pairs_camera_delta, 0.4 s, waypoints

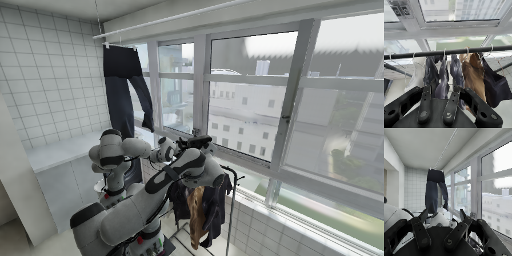R -28 54 941, -40 -48 78, 91 -13 38, 88. L -62 281 1417, 45 55 70, 71 25 -66, 50. Camera 2101, 1 -94 -35

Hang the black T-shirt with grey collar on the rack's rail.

R: position x=+0 y=+0 z=+0 grip=-1 | L: position x=+1 y=-2 z=+0 rotation rx=+0.3 ry=+0.0 rz=-0.2 grip=+1
